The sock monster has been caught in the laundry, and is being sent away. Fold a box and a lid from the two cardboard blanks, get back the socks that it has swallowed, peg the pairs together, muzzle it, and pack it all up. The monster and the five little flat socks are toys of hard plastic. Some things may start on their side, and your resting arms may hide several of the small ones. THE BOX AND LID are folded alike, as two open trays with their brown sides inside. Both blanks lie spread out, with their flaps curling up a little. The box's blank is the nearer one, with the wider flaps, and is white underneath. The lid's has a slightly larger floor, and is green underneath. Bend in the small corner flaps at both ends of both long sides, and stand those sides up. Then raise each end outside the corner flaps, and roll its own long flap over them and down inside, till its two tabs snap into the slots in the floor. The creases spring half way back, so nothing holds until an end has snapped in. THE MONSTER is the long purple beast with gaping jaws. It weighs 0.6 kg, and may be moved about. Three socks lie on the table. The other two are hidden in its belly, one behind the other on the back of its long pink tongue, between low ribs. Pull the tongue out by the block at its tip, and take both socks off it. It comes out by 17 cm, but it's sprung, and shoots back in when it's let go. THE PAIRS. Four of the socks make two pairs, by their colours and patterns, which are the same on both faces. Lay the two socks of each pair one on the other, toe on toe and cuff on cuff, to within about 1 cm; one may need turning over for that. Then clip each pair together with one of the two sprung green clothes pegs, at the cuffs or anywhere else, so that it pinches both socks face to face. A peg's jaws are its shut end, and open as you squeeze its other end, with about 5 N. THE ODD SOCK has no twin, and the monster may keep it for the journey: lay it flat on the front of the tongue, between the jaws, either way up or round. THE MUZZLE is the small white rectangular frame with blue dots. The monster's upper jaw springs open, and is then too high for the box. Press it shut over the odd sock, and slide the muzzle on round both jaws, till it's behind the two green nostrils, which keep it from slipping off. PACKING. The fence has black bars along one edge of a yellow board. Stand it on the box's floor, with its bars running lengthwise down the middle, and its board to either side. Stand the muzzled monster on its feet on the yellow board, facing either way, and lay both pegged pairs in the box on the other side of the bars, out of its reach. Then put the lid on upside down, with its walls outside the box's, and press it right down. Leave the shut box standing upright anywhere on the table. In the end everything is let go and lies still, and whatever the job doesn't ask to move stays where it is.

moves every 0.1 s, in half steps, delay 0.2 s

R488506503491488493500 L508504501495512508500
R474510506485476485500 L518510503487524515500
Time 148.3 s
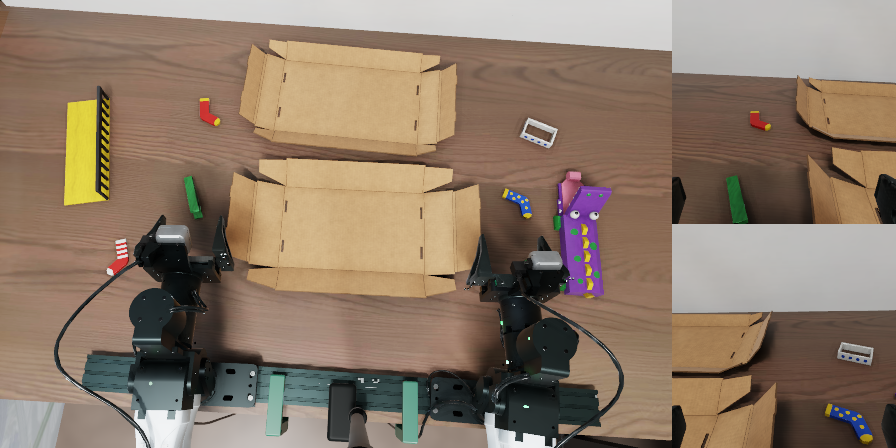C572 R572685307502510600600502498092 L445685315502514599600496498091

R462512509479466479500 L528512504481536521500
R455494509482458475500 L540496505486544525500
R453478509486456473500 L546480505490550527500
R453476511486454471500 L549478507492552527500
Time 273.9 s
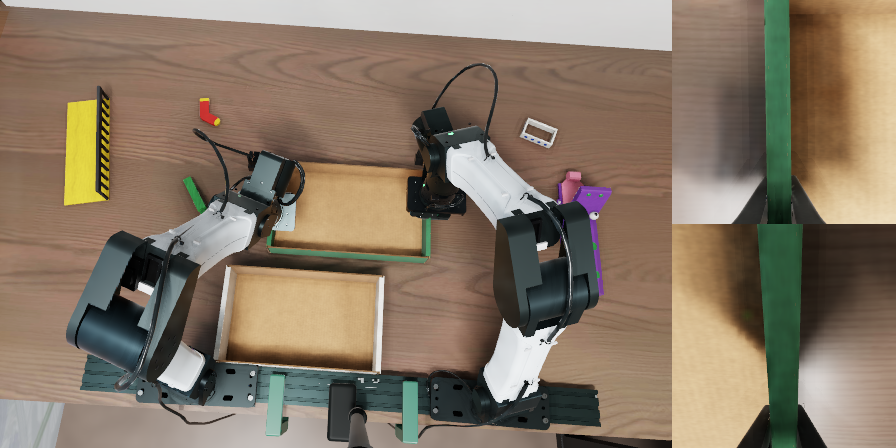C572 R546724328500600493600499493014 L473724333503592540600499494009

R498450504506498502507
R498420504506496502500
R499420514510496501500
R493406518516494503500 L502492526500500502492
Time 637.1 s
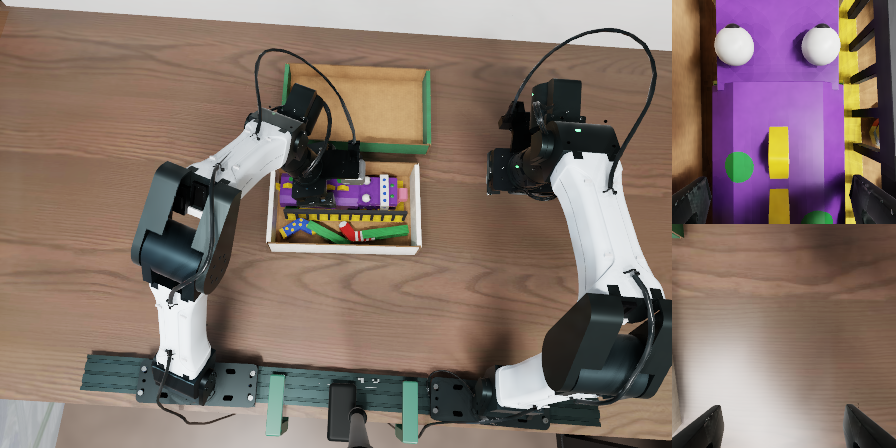C572 R574693335501597525600500496056 L501720340545589497497498400067

R462518559504504500493 L502474504
R460514567506506500493 L502468506
R453516579508504499500 L503460508
R464518559506504500500 L505460508
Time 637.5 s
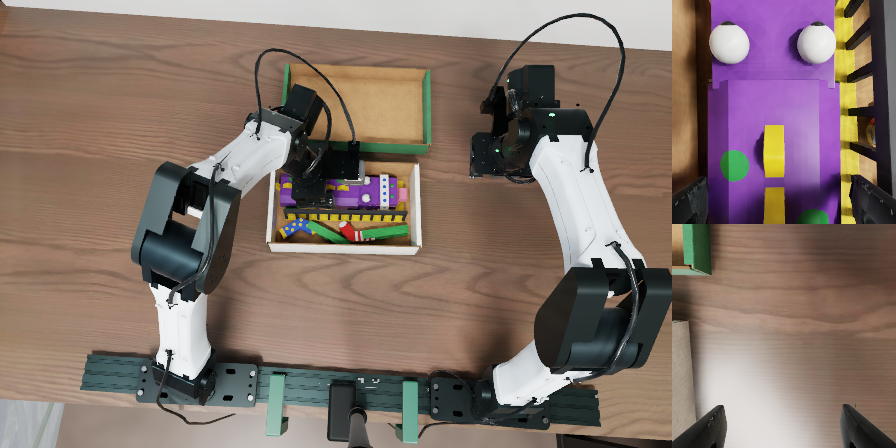C572 R568695345500596528600501498051 L501720340544590496497497400067

R464520559506504498495 L505446508
R460518565506506498495 L505432510
R451520579508504497500 L507420512506500498500
R462520559506504500500 L509432517510500495500
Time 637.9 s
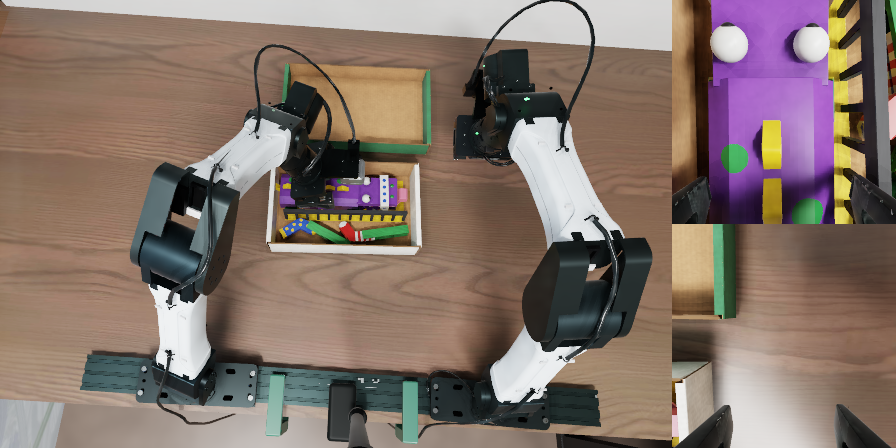C572 R561697354500595532600501498046 L501717339543590494497495400067

R464522559506504500500 L509434517510500495500
R462520563506506498500 L509436511506500498500
R459522569508504497500 L509432511508500497500
R460526557506504498500 L509432515510500495500
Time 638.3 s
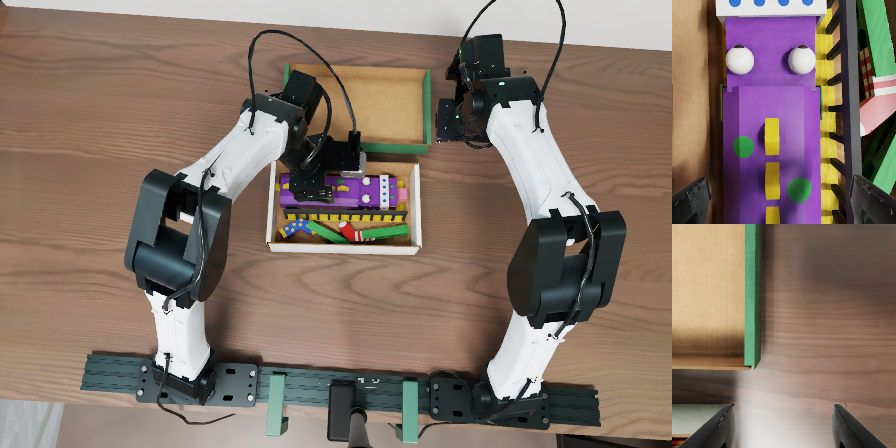C572 R555699364500593536600501498045 L501710339543590494497495400067

R474520538 L507446514510500495500
R484524531 L507460512508500497500
R490528527 L507468508506500498500
R490534527 L507470510506500498500
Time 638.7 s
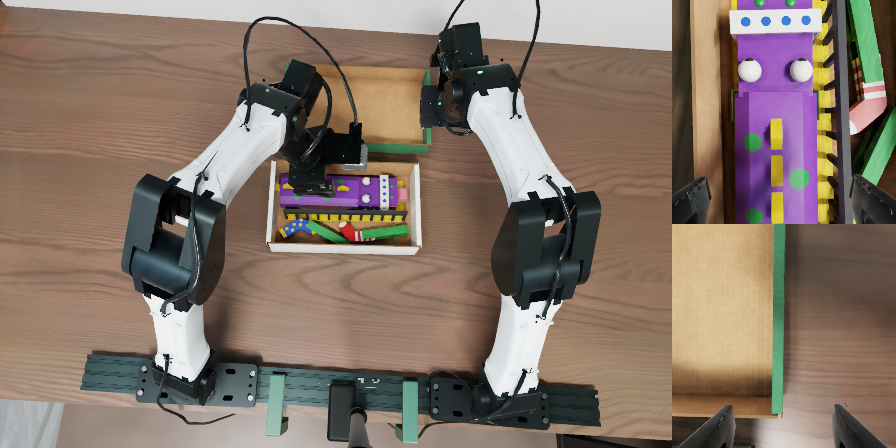C572 R550702372500592539600501497045 L501705340543590495497496400067

R489536521 L505472510506500498500
R489532521 L505472510506500498500
R489526521 L505472510506500498500
R487526521 L507472510506500498500
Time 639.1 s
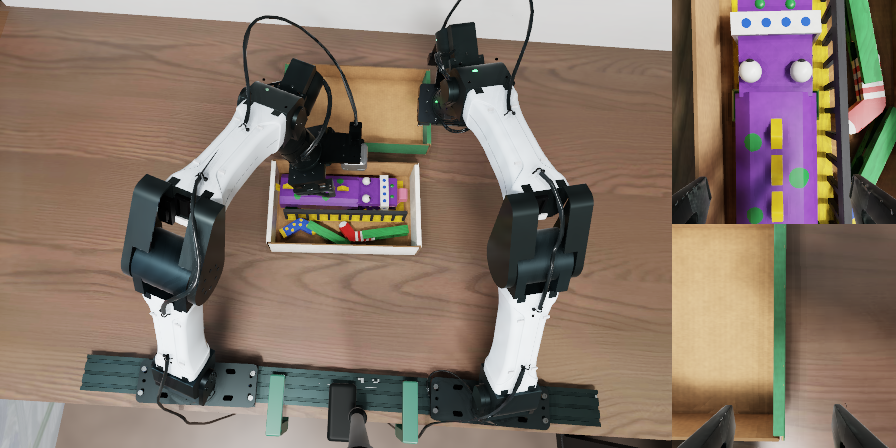C572 R550705374501592539600501497045 L501705340543590495497496400067

R489526521 L507472510506500498500
R489526517 L507472510506500498500
R489522513 L505474508506500498500
R491516511 L505474508506500498500
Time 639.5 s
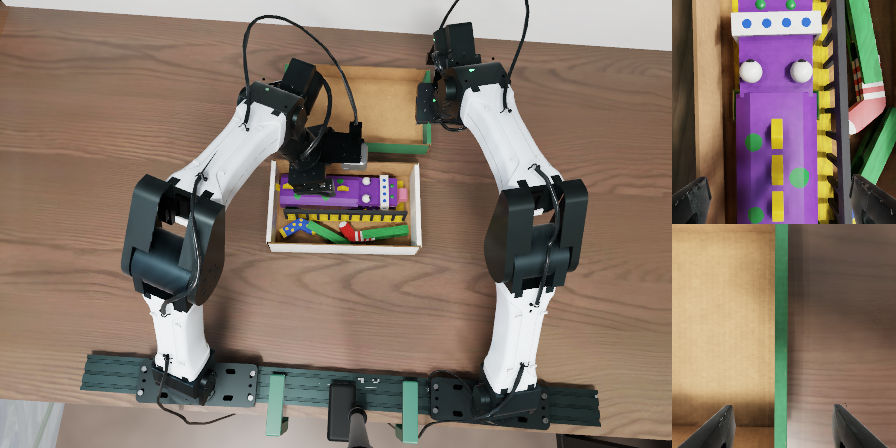C572 R550707376501592539600501496045 L501704340543590495497496400067

R491514511 L505474508506500498500
R491514511 L505474508
R491514509 L505474508
R491516509 L505476508
R491516509 L504478506
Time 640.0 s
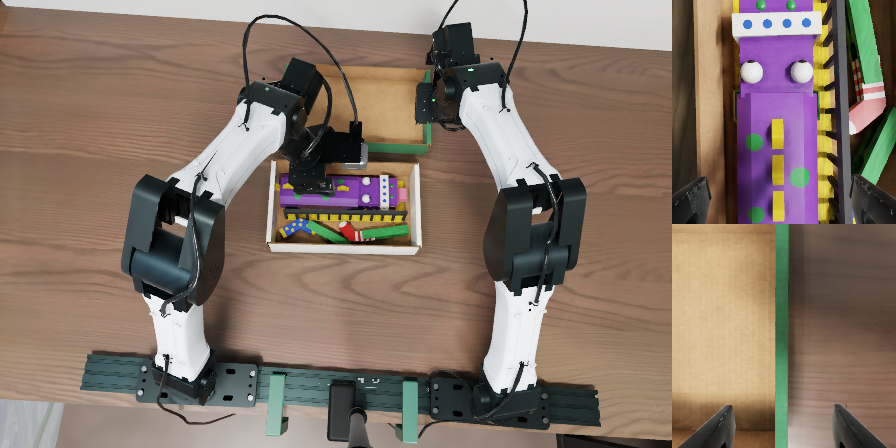C572 R550707376501592539600501496045 L501704340543590495497496400067

R491516509 L504478506
R491516509 L504478506
R491516509 L504478506
R492514505 L505478508
R494508502 L504478506
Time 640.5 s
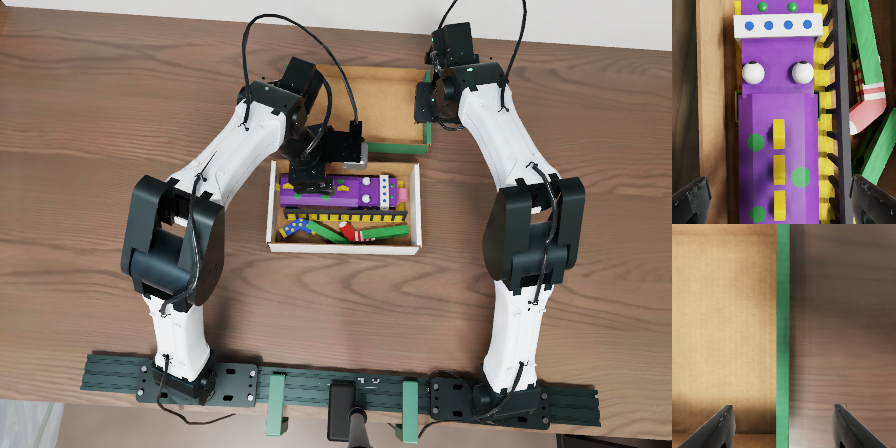C572 R549708377501592539600501496045 L501704340543590496497497400067

R498500504 L504482506
R500498504 L502486504
L502488504
L502488504
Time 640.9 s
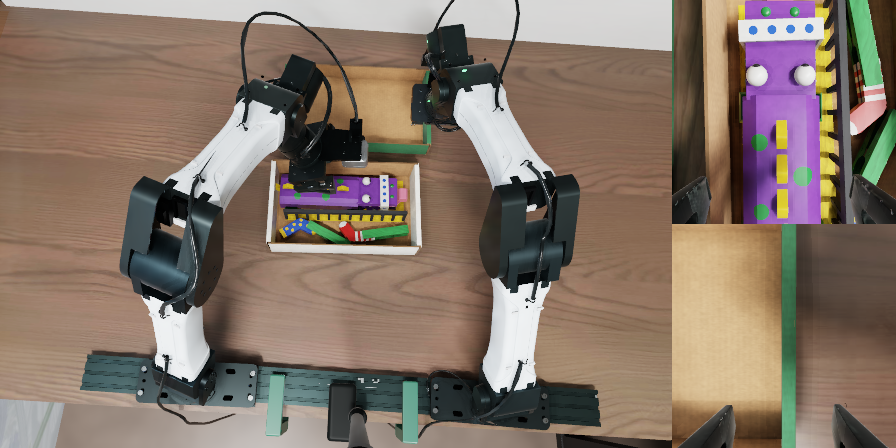C572 R548709377501592539600500496045 L501703340544590496497497400067

L502488504
L502488504
L502490504
L502494502
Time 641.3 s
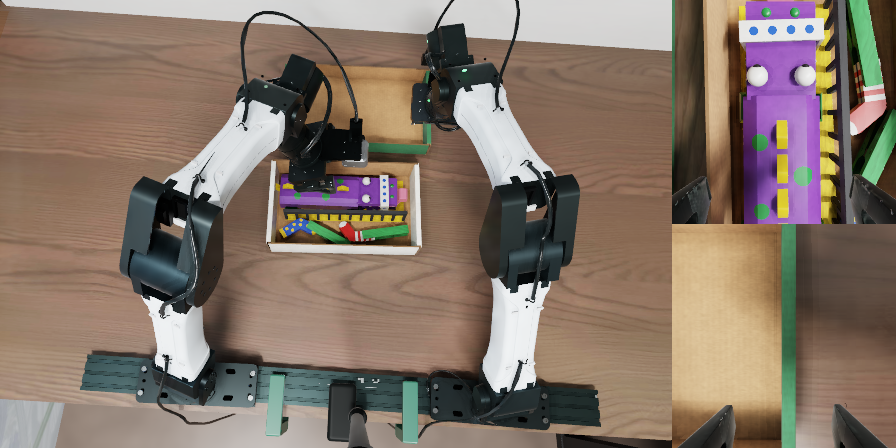C572 R549709377501592539600500496045 L501702340544590497497498400067

hold
hold
hold
R503522510
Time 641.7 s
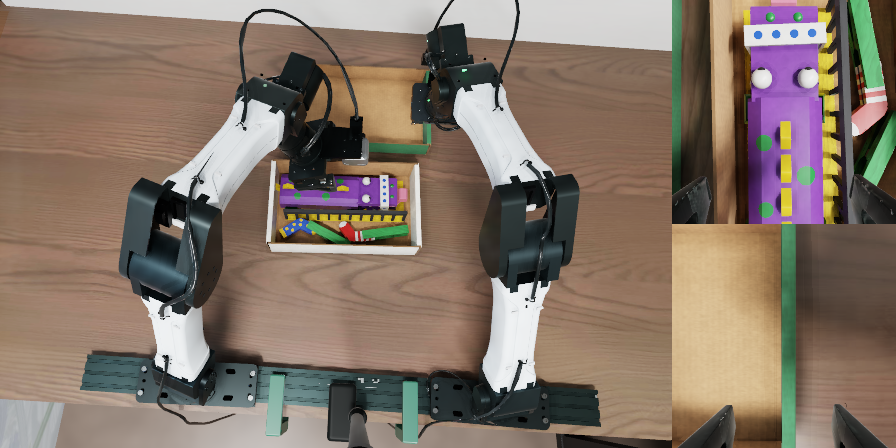C572 R549709378502592539600500496045 L501701341544590498497499400067

R505540518
R505542514
R509542509498502500500
R507530514
R509528511
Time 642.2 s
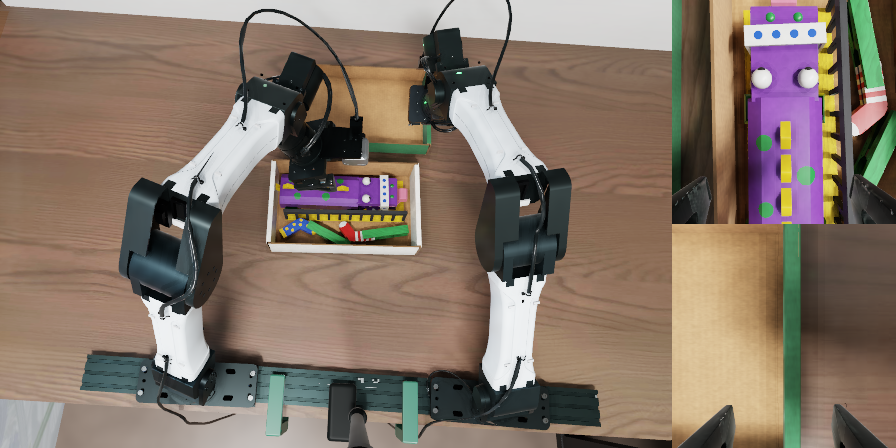C572 R548715380502592539600500496045 L501701341544590498497499400067

R508528505
R508522505
R509516507
R509514509
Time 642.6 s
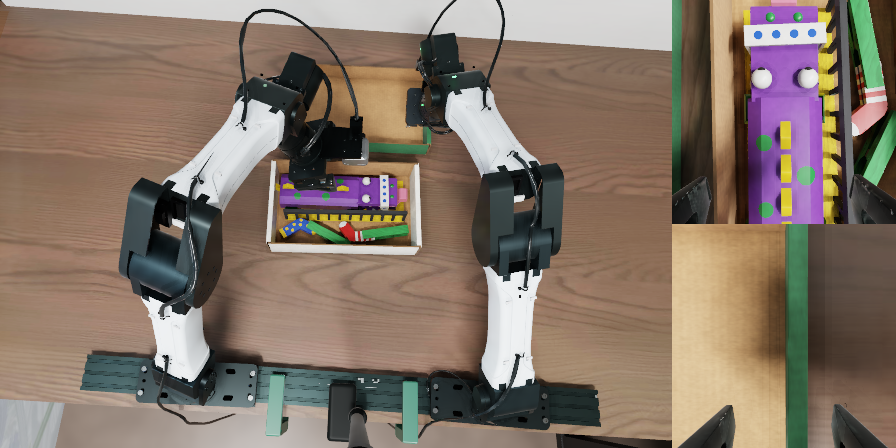C572 R548720382502592540600500496045 L501701341544590498497499400067

R509514509
R509516507
R511514507
R510510505
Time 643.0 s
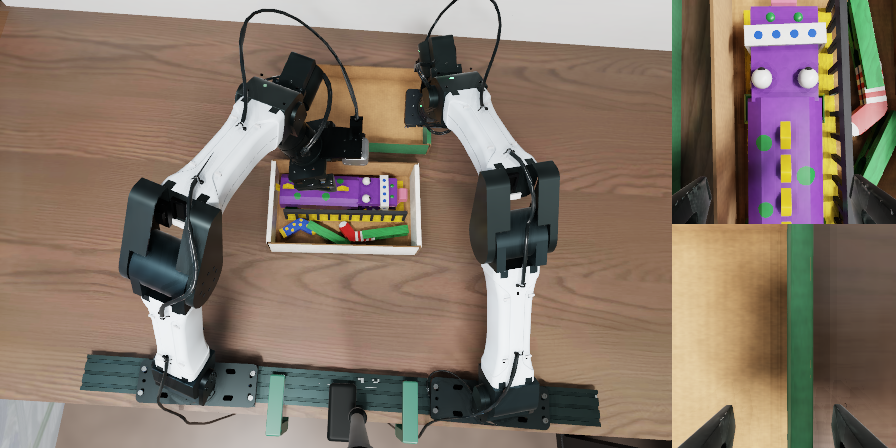C572 R548722383501592540600500496045 L501701341544590498497499400067

R510504503
R510500501
R510498501
R510500501
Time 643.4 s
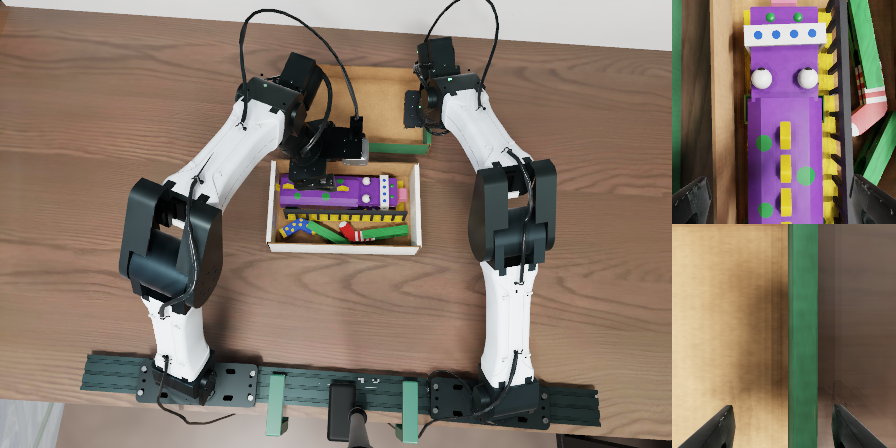C572 R548724384502592540600500496045 L501701341544590498497499400067

R510500501
R510500501
R510500501
R510500501
R510500501
R510500501
R510500501
R510500501
R508500501
R506500500
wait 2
R502500500500498500460 L498492498514502503500
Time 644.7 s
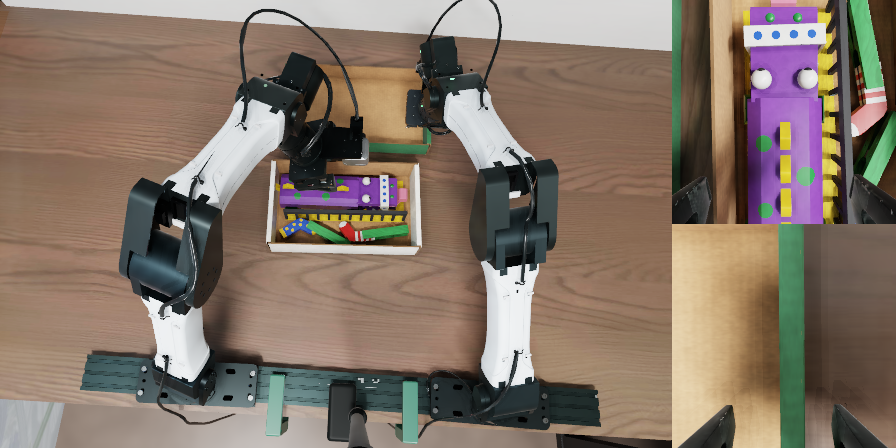C572 R549724384502592540600500495045 L502701341544590498497499400067

R502500500500498500460 L496482498530502506500
R502500498500498500479 L491478493541502509506
R500500498498500500492 L485484487541500513506
R500500498498500500492 L481496487537500518507
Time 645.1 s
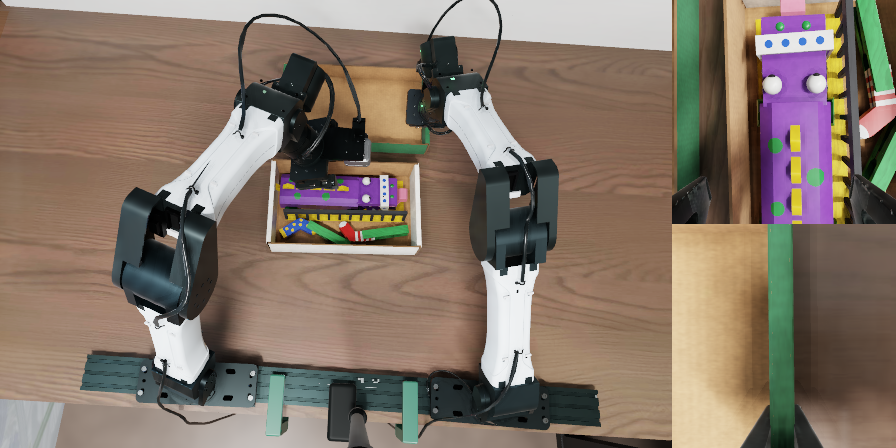C572 R549724384502592540600500495008 L503698341545589507496510401068

R500500498498498500492 L477504488537498520500
R504474498 L477504491539498519506
R508448497 L475502492539498519500
R512426499502500500492 L476500494541498519506
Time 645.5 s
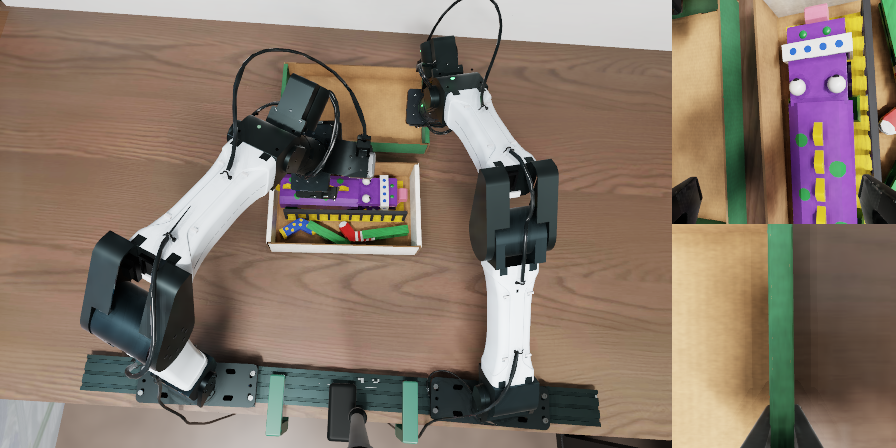C572 R549723384502592540600500495008 L503692340542586529494535407077

R512410505 L474500494542500521500
R509398491504502504492 L474502494542500521505
R507384482505506508492 L474502496542500523500
R501390456501510512492 L474506494538498524505
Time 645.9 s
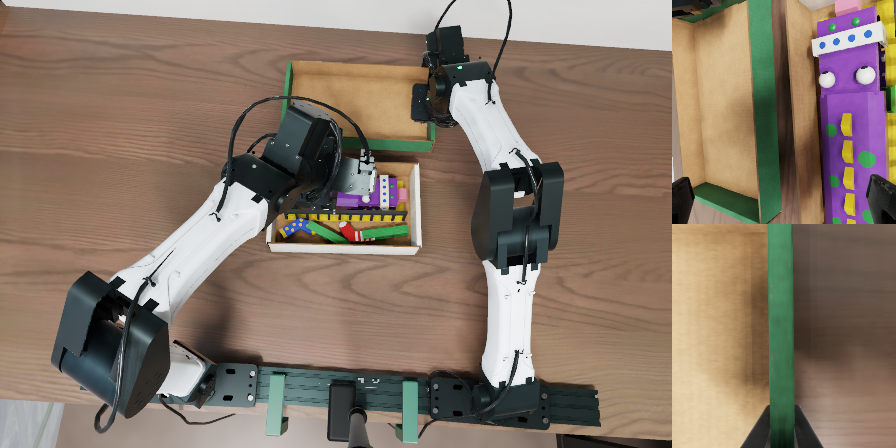C572 R551718382503594535600499494008 L502687340539577550493557418084

R494390442501516518492 L474510496534498522500
R489400431499520520492 L474512498529496520500
R488420415493522522492 L474512498527496520500
R488440409488524523492 L476510496527498520500
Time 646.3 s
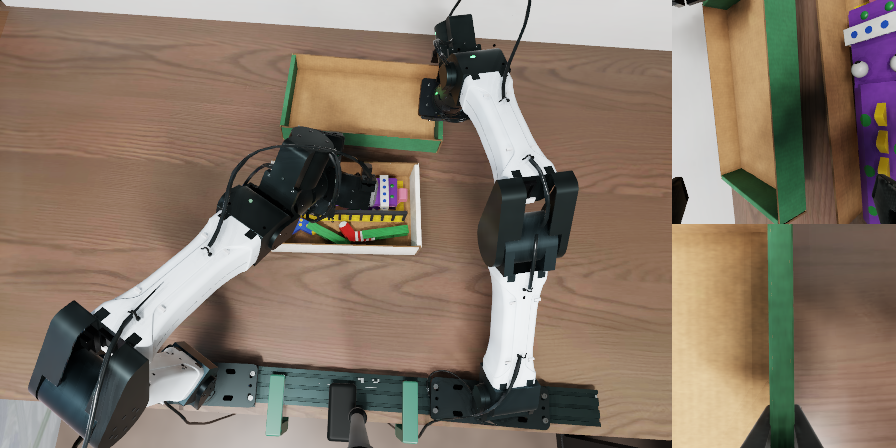C572 R552708376503595531599501489008 L502683339537565566489574433089

R488450407488524523492 L478510495527498520500
R486448411490524523492 L478512495527498520500
R486446415490522523492 L478514495525498520500
R487448423491520521492 L478518495521496519500
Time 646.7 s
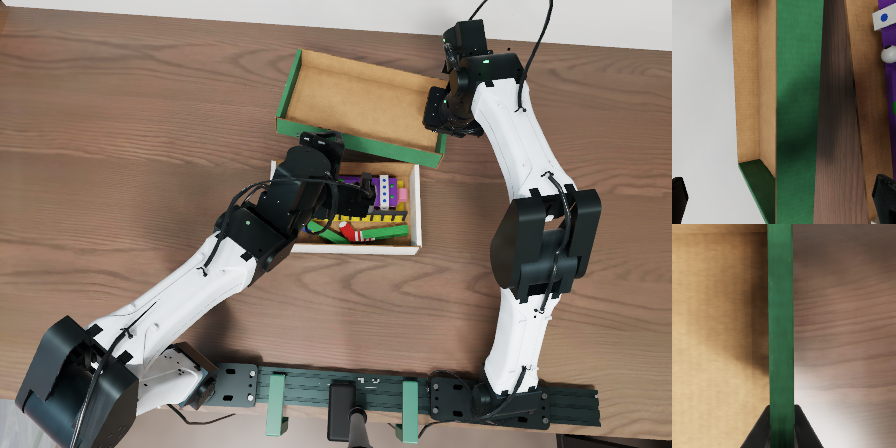C572 R552701363499597523597507477008 L501680339535554577486584447089

R487454433493518518492 L480518497517496519500
R491464449495512516492 L482522497511496515500
R492472464499508512492 L482516497519496517500
R494476476501504510492 L482508495531498518500
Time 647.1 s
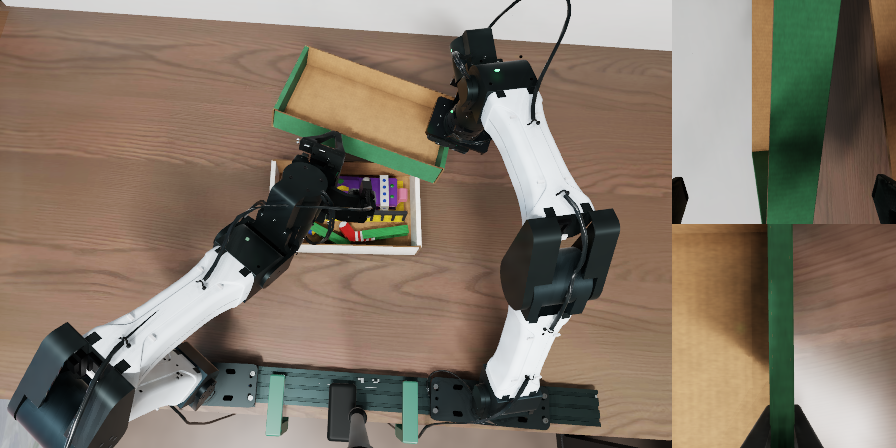C572 R551697353494598518594512468008 L500678338534545583483589459089

R495478478501502508492 L482514493523498518500
R495476480500502506492 L480528501511496521500
R495476480 L485530511507496518500
R495476480 L489530515507496514500
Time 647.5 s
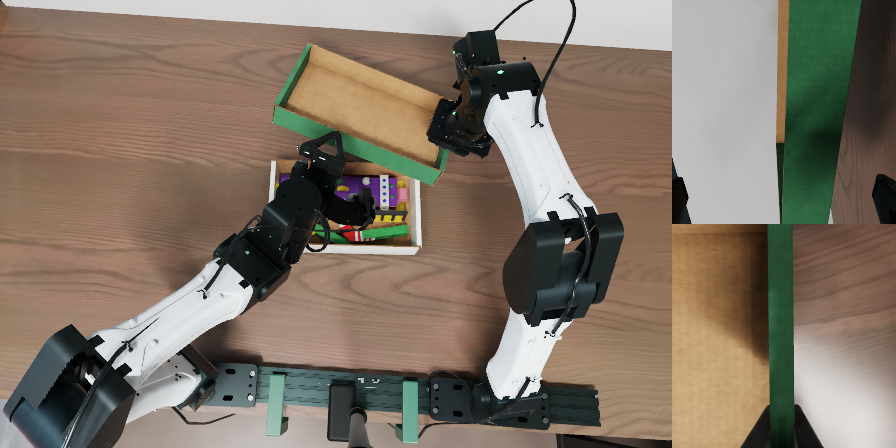C572 R551696352492598517593513465008 L500675338534533588481594472089

R495476482502500506492 L489544517503496516500
R495476482502500506492 L489552519499494516500
R495476482502500506492 L487550519499494516500
R495476482502500506492 L485546513497494514500
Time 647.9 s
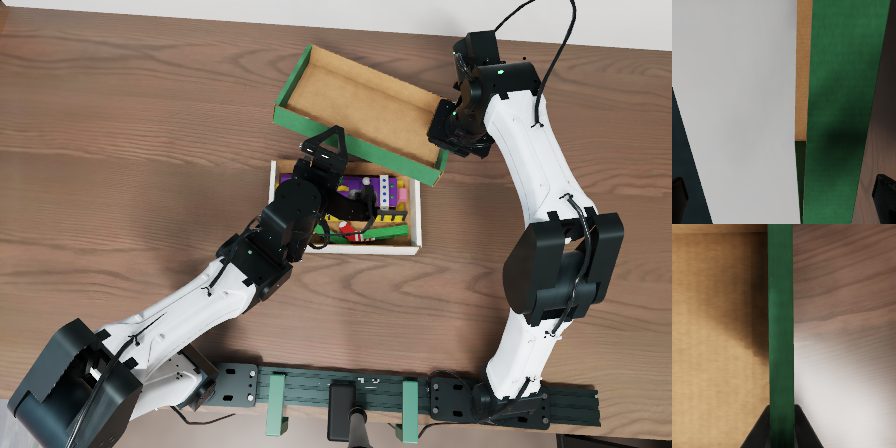C572 R551696352492598517593513465008 L501673340534527590480596479089

R495476482502500506492 L485540509497494512500
R495476482502500506492 L482538507497494512500
R495478486 L482538507497494510500
R497486490 L482538505497494510500
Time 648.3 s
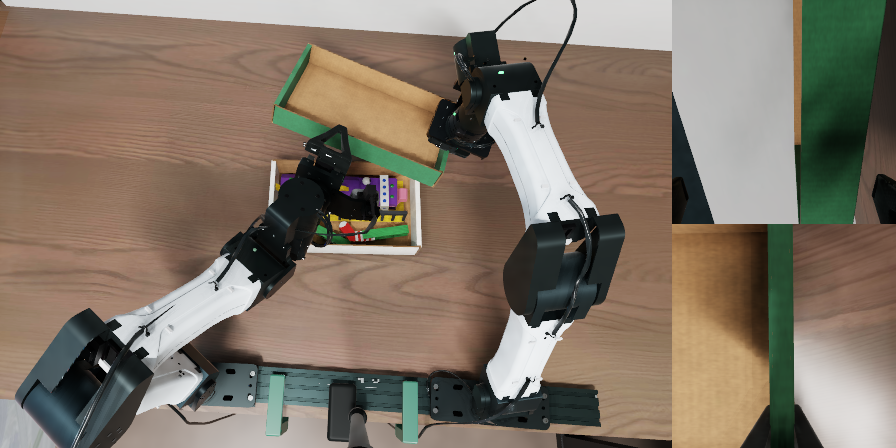C572 R550696351492598517593514465008 L502674341534526590478596480089

R498498494 L482540505495494510500
R500504494 L482542505495494510500
R500504496 L482542505495494510500
R500504496 L482542505495494510500
